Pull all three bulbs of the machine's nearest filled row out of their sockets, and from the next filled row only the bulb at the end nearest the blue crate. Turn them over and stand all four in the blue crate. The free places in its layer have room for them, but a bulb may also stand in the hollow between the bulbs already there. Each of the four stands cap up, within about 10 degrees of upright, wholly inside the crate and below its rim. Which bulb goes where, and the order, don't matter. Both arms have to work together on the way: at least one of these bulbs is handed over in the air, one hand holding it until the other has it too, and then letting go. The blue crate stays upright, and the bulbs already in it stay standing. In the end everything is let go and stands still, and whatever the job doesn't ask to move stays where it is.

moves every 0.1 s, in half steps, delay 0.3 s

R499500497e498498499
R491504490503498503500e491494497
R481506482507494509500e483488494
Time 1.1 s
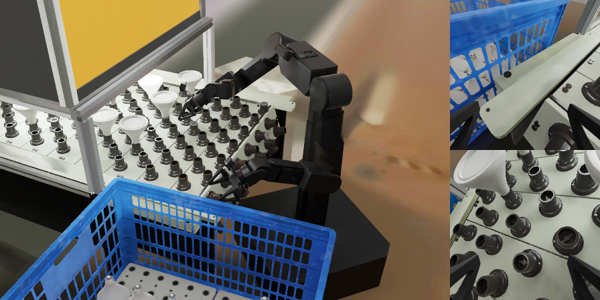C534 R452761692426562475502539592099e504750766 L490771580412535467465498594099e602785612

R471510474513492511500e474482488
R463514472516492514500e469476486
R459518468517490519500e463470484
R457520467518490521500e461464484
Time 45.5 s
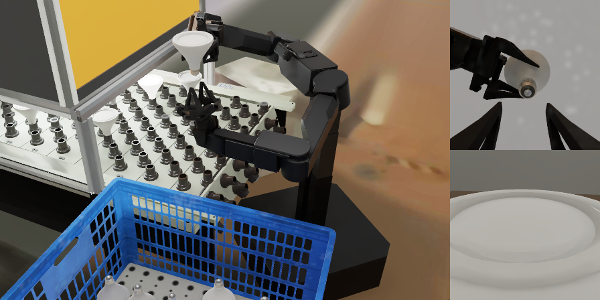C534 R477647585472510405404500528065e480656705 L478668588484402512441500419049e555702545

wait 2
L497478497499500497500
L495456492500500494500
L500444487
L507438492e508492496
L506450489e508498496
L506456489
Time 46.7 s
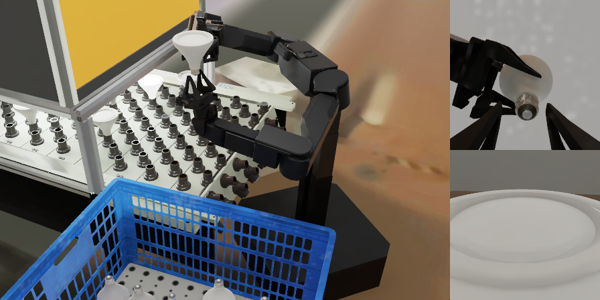C534 R477646585472510404404500528065e480656705 L476658589480403513440501420049e556700545

L503490492502498501488
L503492497502498501488
L501494496502500501488
L501496498500500500488
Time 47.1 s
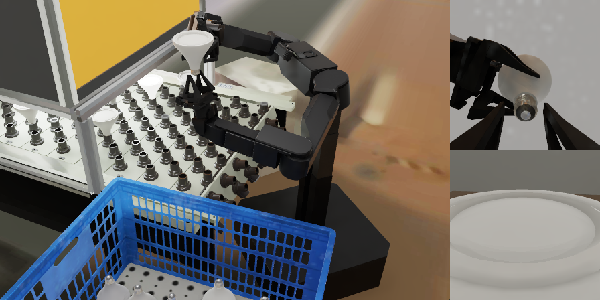C534 R477646585472510404404500528065e480656705 L476658588480403512440502420042e556700545

L501498496500498500488
L499500496500498500488
L501500496500500500488
L499500497500500500494
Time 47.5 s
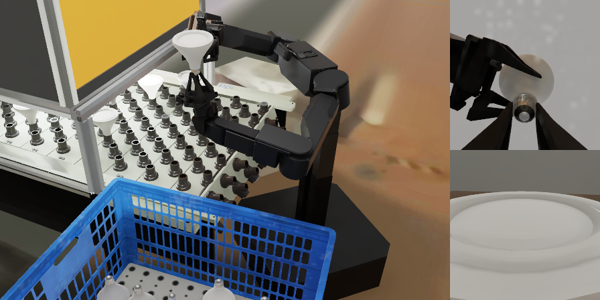C534 R477646585472510404404500528065e480656705 L477657588480403512440502420025e556700545

L499500497500500500494
L499502497500500500494
L499500497500500500504
R498502499500498500506
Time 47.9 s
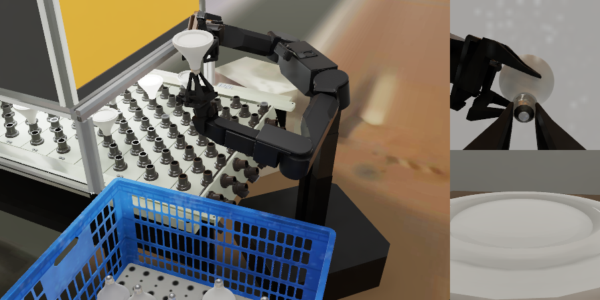C534 R477646585472510404404500528065e480656705 L477657588480403512440502420024e556700545

hold
hold
hold
hold
R497502501500500500536
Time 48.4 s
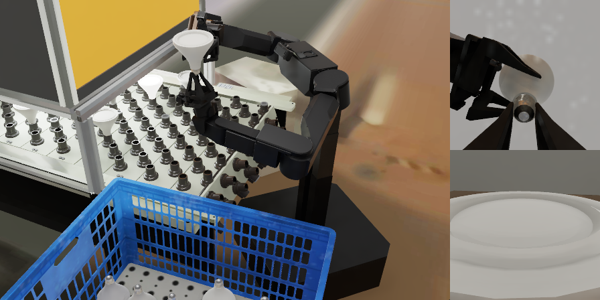C534 R477646585473510404404500527064e480656705 L477657588480403512440502420024e556700545

R500500500500500500536
R499500502500500500525
R500502500500500500506
hold
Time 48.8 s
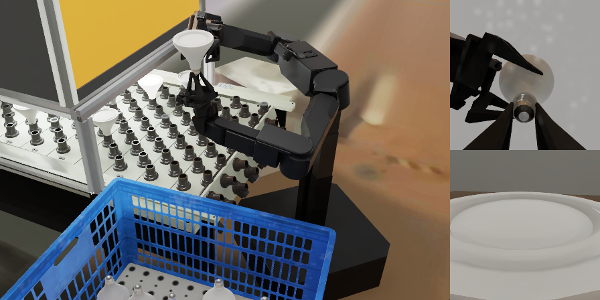C534 R477646585473510404404500527084e480656705 L477657588480403512440502420024e556700545

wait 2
R506506525 L489506472511496493500
R513510552 L478512443522490487500
R520510556 L480514444519490488500
R517520553500498500500 L482518438520490486500
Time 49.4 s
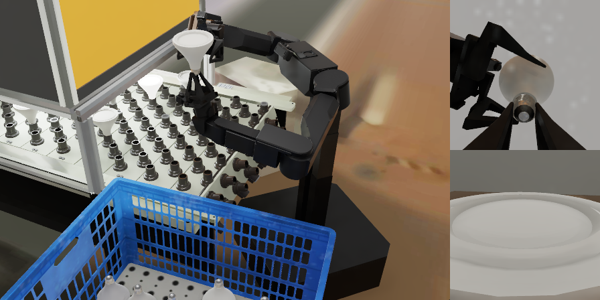C534 R477646585473510404404500528098e479656706 L476656587480403510440504420024e556700545

R510532553501500498500 L479518429523490485500
R505534551501502498500 L485514437519490488500
R487534546497506497500 L485518437519488488500
R481540540496506494500 L485522435522490487500
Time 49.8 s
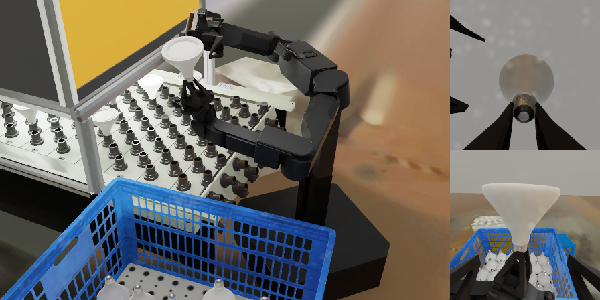C534 R476647595470509405405500530098e478658714 L472658576470405494446522419024e557701544

R478544537498506495500 L488522440519490488500
R470544536498508495500 L491524437519488488500
R467544531497510497500 L489526436522490487500
R466548530498510495500 L492526440519490488500
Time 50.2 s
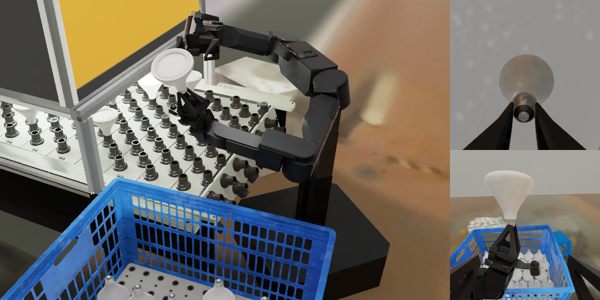C534 R472653605465507407407505535098e475663722 L468661564462410477454539420024e558703544

R463552531498510495500 L495530438519490488500
R461554531498512495500 L496532437522490487500
R462554529498512495500 L497532439521490489500
R466554530498510495500 L499532440521490489500
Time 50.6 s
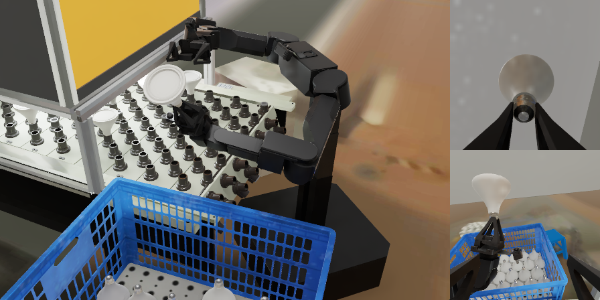C534 R463660611458505409410510542098e473669728 L465666553456419462463555425024e560704543

R466556534498512495500 L499536438522490487500
R468554535499512496500 L502534443519490488500
R471558532501510496500 L506538443521488489500
R472556535499512497500 L506540443523490489500
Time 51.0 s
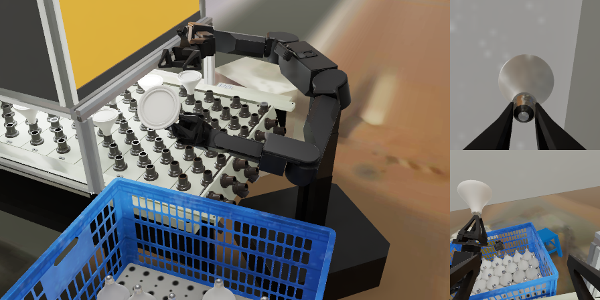C534 R454668617449503414415515550098e472676732 L463673541452431447473570434024e561705543

R472556535499512496500 L507538447521490490500
R476560536501510496500 L509540446521488489500
R477556539501510498500 L512542445521490489500
R479556539501510498500 L512540451519492490500
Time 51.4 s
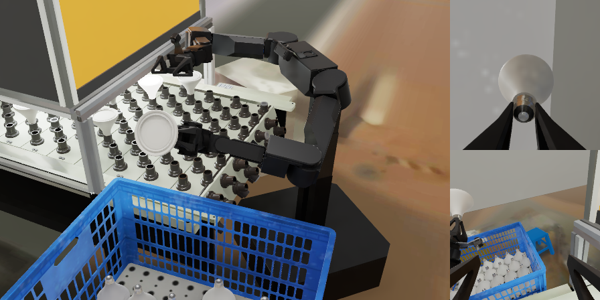C534 R446677625441503419421518558098e472683737 L462680531450445433484582445024e563707542

R481558540503512497500 L515544448521490489500
R485558541503512499500 L516548450523488489500
R488554538501510498500 L517542455520490492500
R487560540503510497500 L518544456522490491500e512496496
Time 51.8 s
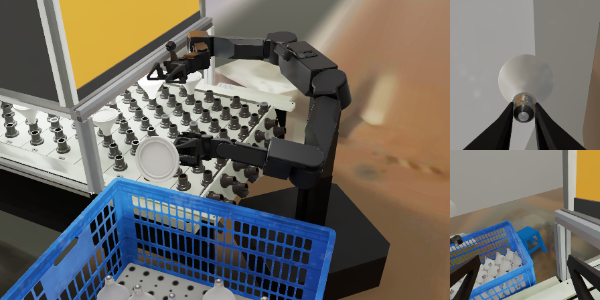C534 R439687633434503425427520565098e472689742 L463689521450461423495590458024e565708542

R489560543503510497500 L521548454525490490500e513494494
R491554542503510499500 L521542459519490490500
R492558544503512499500 L520542463521490490500
R494558545504510499500 L521550465522490491500
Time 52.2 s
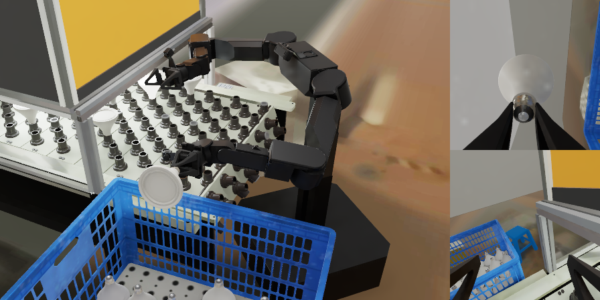C534 R435696641427504432434521572098e473695747 L465699513452480415503597475024e566709542

R497558544505508498500 L524542464520490492500
R495556547505510498500 L526548465522490491500
R499554549504512499500 L529550466524490492500
R503554544504510499500 L528544470522490493500
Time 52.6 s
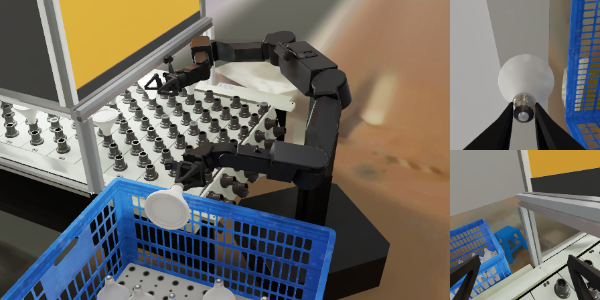C534 R431706650421505439441520578098e475700752 L468708507456497410511599491024e567709541

R505556544505508498500 L529544472522490493500
R506556549504510499500 L529546474524490494500
R506552549506510500500 L530544477522490493500
R510556548507510498500 L532544478524490494500
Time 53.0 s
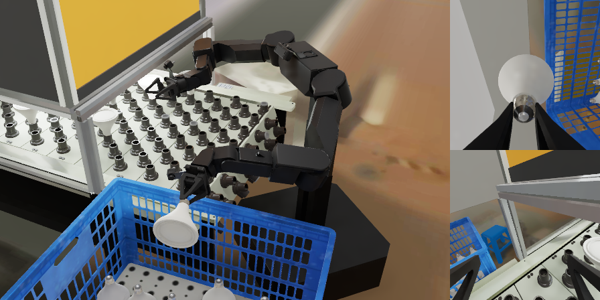C534 R429716660416507447449519584098e478704758 L472718502461515409517598509024e569710541

R512550549506510500500 L533544480525490494500
R513550547506508500500 L531540479521490495500
R514550548509508499500 L530542483523490496500
R517548553509508499500 L532544488525490494500
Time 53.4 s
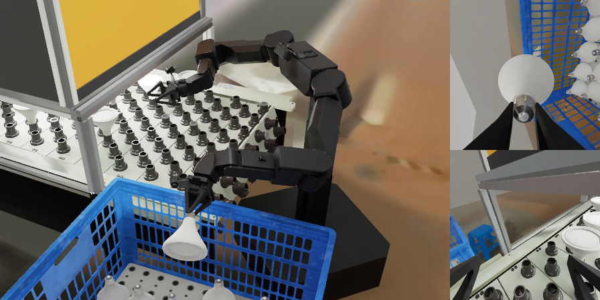C534 R428725671411507455457516589098e481708763 L476727500467534412521594528024e570711541

R518546549506508500500 L530540488523492496500e514496497
R517548553508508501500 L532538488525492496500e515494495
R520550550509508499500 L536540488524490494500
R518544549509508499500 L530538494521492495500
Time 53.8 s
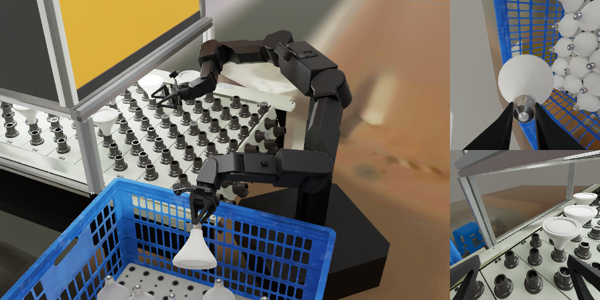C534 R429734682408508463464511592098e484711768 L480735498473551418521586546024e572712541

R500550540509506499500 L528536500525492496500
R481552534508506501500 L533540502531490496500
R474546531508508501500 L530530494522490499500
R459546525507508498500 L529528496522490499500
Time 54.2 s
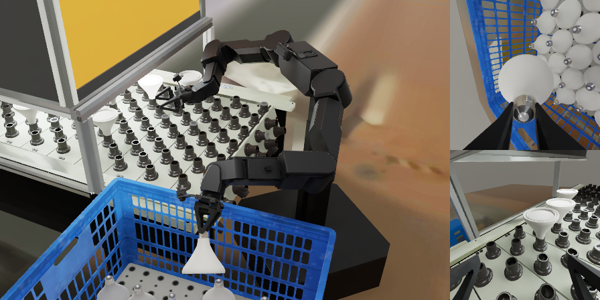C534 R430742692405509469470506595098e488714773 L484743499477566428521575562024e574712540

R449544511504506499500 L530532507530490500500
R453538511506506502500 L523524502522492499500e512492496
R452538497 L523522502522492499500e515488495
R444536490 L530526507526492499500
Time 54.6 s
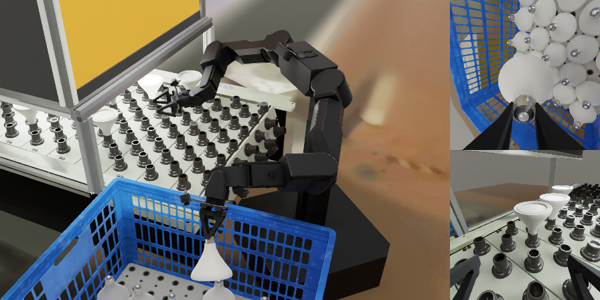C534 R425749696404510473473503596098e489716773 L489749501481579442518561577024e575713540

R449528494503504499500 L520514503519494501500
R445524493 L519516505521492501500
R438520484 L521518512528490504500
R445516486 L519516505520492503500e515486495
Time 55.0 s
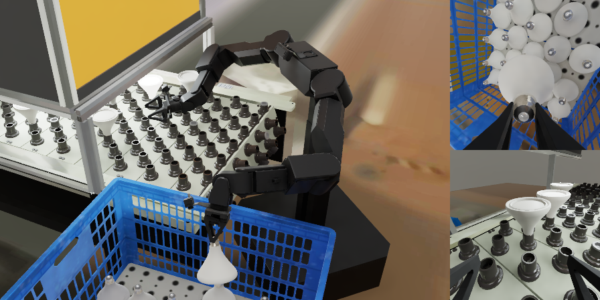C534 R415756696404510474474502597098e487718769 L492754504483589457514546588024e577713539

R448518490 L520512503520492503500e515480493
R449518488 L522508504520494499500
R448518485 L512502507518494502500
R467510490 L508500503509496503500
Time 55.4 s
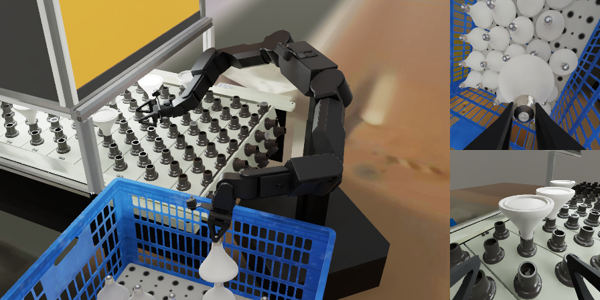C534 R405760694404510475475502597098e484720763 L494758507481595474509528595024e579713539

R472508496 L508500501509496503500e508482495
R473508492 L509500503512496502500e510478495
R473508488 L517504495505496498500
R480506486 L510502497506496500500
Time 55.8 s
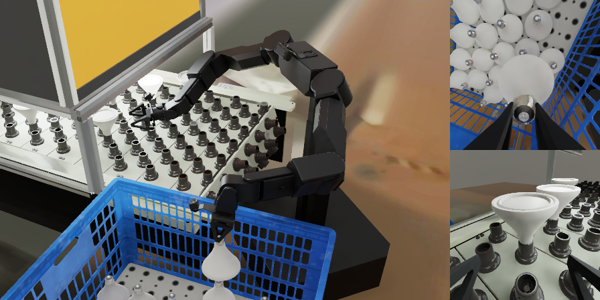C534 R398763693404510476476502597098e481721758 L495758510479597485506517598024e580711539

R483504489 L508502501506498500500
R483502489 L508504501506498500500
R483502489 L508506501506498500500e506480496
R483502489 L508504501506496500500e506476496
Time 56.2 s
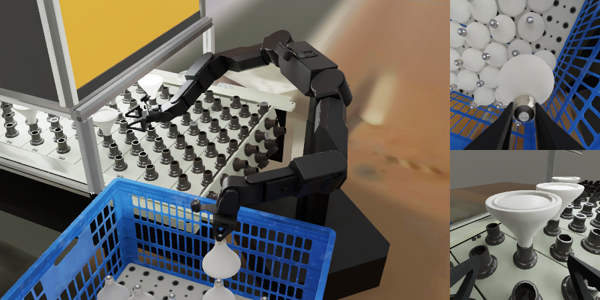C534 R393764692404510476476502597098e480722755 L496759511478597491503510599024e581709538

R486502491 L514502492
R493500491 L508500495
R497498490 L505500498
R500498489 L504500499
